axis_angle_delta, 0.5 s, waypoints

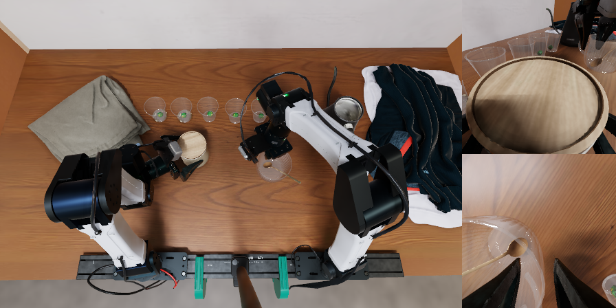R 320 -76 66, -11 14 -98, 87 49 -3, 35. L 330 149 59, 54 -82 -20, -84 -55 -1, 94. Camera 60 32 786, 33 -1 -94, 0 -100 0

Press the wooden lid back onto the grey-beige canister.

right position: -0.2 0.1 -0.5; rotation: -0.40 0.90 0.16 0.8; gripper: 2.9
left position: -0.5 0.8 0.5; rotation: 0.53 0.59 0.61 0.6; gripper: 9.6
